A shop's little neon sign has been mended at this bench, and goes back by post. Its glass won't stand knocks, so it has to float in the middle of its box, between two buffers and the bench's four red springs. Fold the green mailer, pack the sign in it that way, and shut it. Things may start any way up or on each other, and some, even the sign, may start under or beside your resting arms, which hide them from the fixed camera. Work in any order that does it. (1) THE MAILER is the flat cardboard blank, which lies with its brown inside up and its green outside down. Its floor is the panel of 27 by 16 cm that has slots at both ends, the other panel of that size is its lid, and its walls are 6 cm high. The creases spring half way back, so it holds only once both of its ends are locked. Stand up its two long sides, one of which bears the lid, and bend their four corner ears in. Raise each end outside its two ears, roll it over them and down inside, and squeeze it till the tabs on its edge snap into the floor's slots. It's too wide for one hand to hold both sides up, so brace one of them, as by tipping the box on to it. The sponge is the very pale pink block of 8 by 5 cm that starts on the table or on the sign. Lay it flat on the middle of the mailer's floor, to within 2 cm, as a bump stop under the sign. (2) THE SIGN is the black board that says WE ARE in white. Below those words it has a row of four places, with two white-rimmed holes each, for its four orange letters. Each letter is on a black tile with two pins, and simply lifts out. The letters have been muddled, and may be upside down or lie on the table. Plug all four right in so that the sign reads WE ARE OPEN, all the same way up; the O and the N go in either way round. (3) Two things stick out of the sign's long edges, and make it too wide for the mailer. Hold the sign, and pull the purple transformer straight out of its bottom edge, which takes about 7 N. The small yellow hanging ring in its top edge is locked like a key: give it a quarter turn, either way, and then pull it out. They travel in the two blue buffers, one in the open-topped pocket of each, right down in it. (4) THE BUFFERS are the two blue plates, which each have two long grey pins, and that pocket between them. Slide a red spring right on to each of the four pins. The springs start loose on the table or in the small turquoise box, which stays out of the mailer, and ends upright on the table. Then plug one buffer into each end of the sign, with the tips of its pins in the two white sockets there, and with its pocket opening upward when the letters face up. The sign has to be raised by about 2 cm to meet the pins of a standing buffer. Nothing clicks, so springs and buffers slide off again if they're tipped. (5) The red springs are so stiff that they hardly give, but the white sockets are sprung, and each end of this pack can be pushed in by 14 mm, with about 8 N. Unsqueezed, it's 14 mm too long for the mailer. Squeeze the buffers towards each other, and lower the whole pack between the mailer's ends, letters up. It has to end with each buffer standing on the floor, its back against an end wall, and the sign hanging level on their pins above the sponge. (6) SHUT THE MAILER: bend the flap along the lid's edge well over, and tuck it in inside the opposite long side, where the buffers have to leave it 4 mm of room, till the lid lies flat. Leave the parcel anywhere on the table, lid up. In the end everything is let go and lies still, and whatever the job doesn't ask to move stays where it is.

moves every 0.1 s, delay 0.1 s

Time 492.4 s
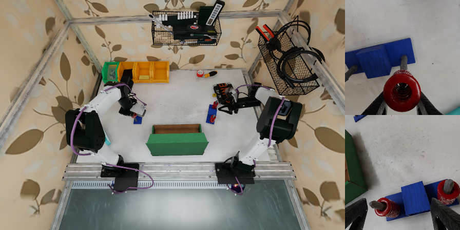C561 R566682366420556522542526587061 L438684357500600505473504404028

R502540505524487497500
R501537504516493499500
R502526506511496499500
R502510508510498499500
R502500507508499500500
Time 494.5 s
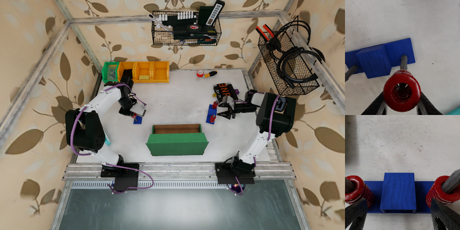C561 R567695368419553524529501596061 L438684357500600505473504404028

R496507500
R494514501500500499500
R492518501
R491520500500500498500
R492515500
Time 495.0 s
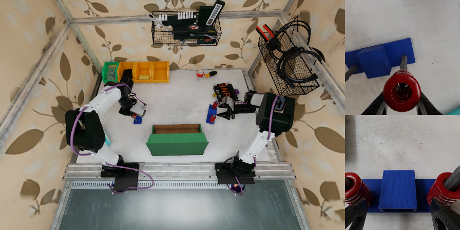C561 R567698367419553524529501596061 L438684357500600505473504404028

R493513501
R494512502
R494514501
R493515500
R493515500
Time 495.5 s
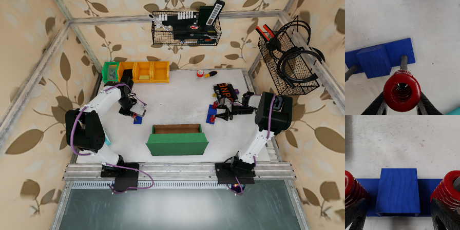C561 R565701368419553524529500596061 L438684357500600505473504404028

R494514501
R495511501
R496508500
R497506499
R497506498
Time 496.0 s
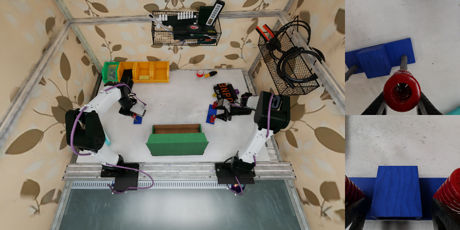C561 R564704368419553525529500596061 L438684357500600505473504404028

R497505498
R497505498
R497505498
R496505498
R497505498
R497505499
R498504500
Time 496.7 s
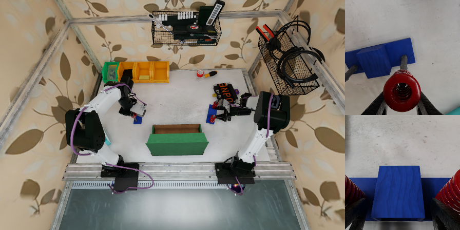C561 R564704368419553524529500596061 L438684357500600505473504404028

R498504500
R498504499
R498504499
R498504499
R498503499
R498503499
R498504499
R498504499
R498504499
R498504499499500498460
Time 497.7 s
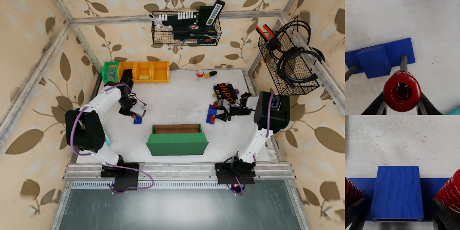C561 R564704368419553525529500596061 L438684357500600505473504404028

R498504499499500498460
R499503499499500498460
R500503499500500498460
R500503499500500498460
R500503499500500498460
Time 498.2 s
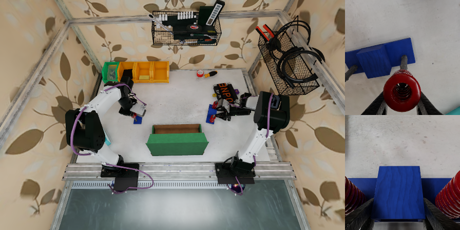C561 R563704368419553525529501596044 L438684357500600505473504404028

R500503499
R499503499
R500503499
R500503499
R500503499
R500503499
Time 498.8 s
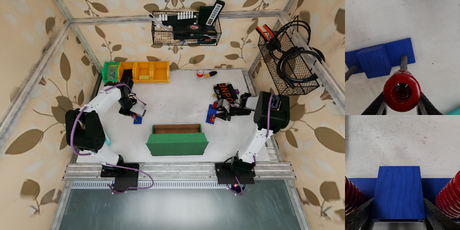C561 R563704368419552525529501596044 L438684357500600505473504404028

R500503499
R500503499
R500503498
R500503498
R500503498
R500503499
R500503499
R500481498499500497490
R501458498499500496490
R504450497495497487490
R508444497491496480490
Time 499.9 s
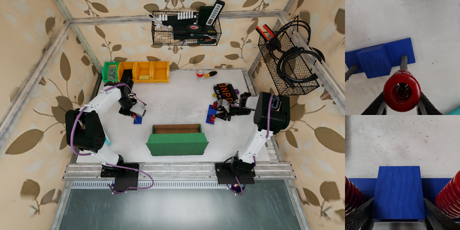C561 R563703367421556523529502596044 L438684357500600505473504404028

R512450500489493470490
R515461495485492462490
R518473487482492456490
R522477482481493452490
R526479482485493449490
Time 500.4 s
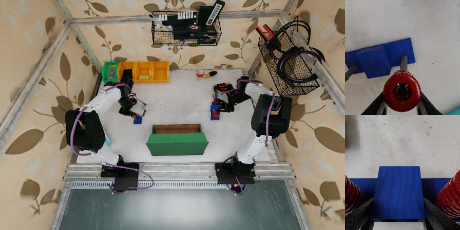C561 R565691368448585506519504598044 L438684357500600505473504404028

R530481483488493447490
R533486484492493445490
R536490486496492444490
R537495490500492444490
R538498494504491446490
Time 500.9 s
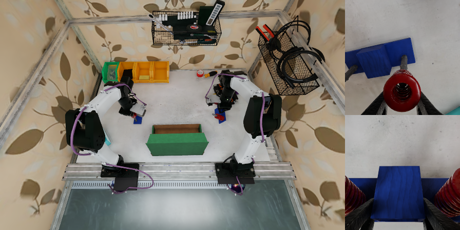C561 R570688363505600493508506599044 L438684357500600505473504404028

R536513497505493453490
R533526500505494459490
R527528507506497471490
R521525513507498481490
R515512515507499488490
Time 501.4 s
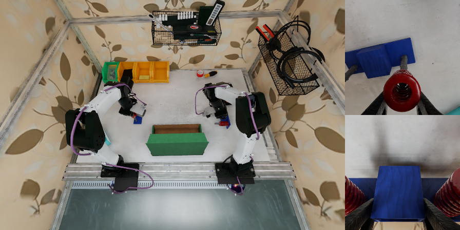C561 R576698359549587495499506600044 L438684357500600505473504404028

R512505514506500493490
R510503509503500494490
R509501505501500495490
R508501503500500496490
R508501503500500496490
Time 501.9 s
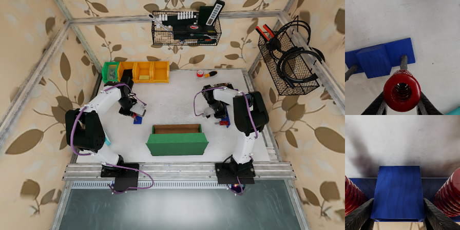C561 R578700361553585501499500600044 L438684357500600505473504404028

R509501503500500496490
R508501503500500496490
R508501503500500496490
R508501503500500496490
R508501503500500496490
R508501503500500496490
R507501503500499496490
R507501503500499496490
R506501503500500497490
R505501502
R505501502
R504501502
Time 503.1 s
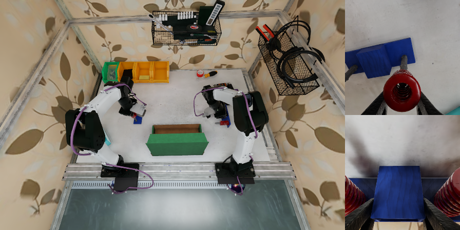C561 R578700362554584501499500600044 L438684357500600505473504404028

R504501502
R504501502
R504501502
R504501502
R504501502
R503501502
R503501502
R502501502
R502501501
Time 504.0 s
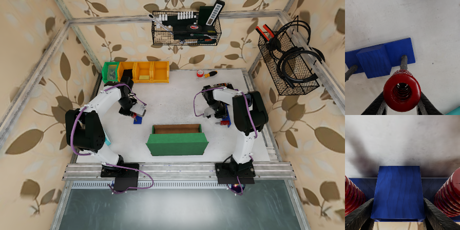C561 R579700362556583501498500600044 L438684357500600505473504404028

R502501502
R502501501
R502501501
R502501501
R502501501
R502501501
R502501501
R502501501500500500514
R502501501500500500512
R502501501500500500512
hold
R500495498
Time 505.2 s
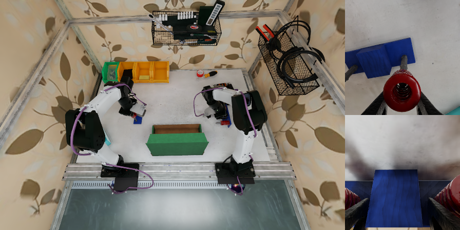C561 R579702363556583501499500600055 L438684357500600505473504404028

R500495498
R496471498
R491448498
R499444509505511507500
R508446521513522514500
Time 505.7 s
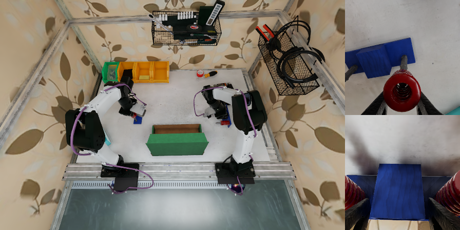C561 R579698363557582499499502600055 L438684357500600505473504404028

R518463528519534521500
R525479530521541525500
R522488534522544529500
R516493541524544531500
R512499547525544532478
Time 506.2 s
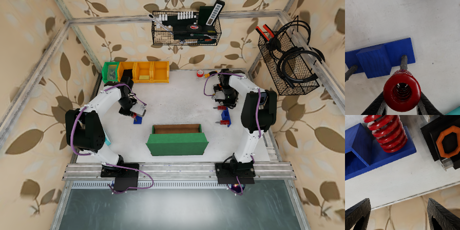C561 R591687374540592499540483590055 L438684357500600505473504404028

R511504551526544533478
R511505555527545534485
R511501560529545534500
R512497565531545534500
R514494568532545534500
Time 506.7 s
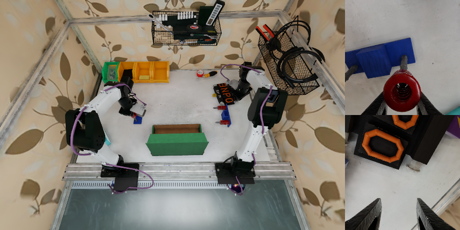C561 R602691387513599510586484549034 L438684357500600505473504404028

R505503557526532527500
R497512546519519519500
R490511534514508512500
R486509525510502509500
R486503518508500507500
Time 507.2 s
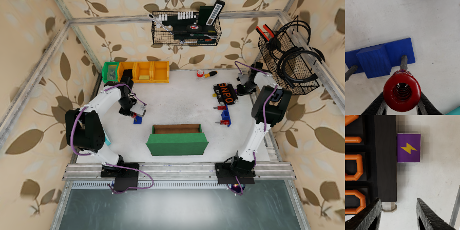C561 R609697399500596527599495515034 L438684357500600505473504404028

R487499516507500506500
R487497514506500506500
R487497512505499506500
R487497511505499506500
R487497511505499506500
